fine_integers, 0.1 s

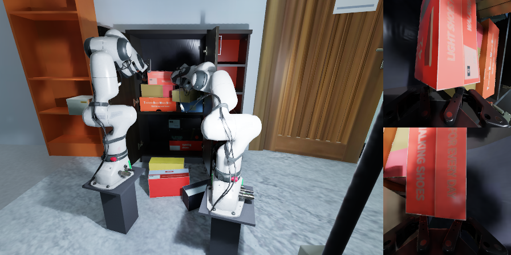R 828 191 813, 79 57 -21, 21 7 98, 57. L 709 477 820, 80 5 -59, -57 -23 -79, 57. Camera -730 -333 921, 91 26 -33, 27 -96 1
82842,19059,81345,10186,18356,15337,5656,70858,47659,81960,-18820,14435,-9033,5719

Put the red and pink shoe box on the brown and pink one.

82109,20214,81320,9742,18637,15408,5611,70938,45921,82231,-18736,14509,-9366,5669
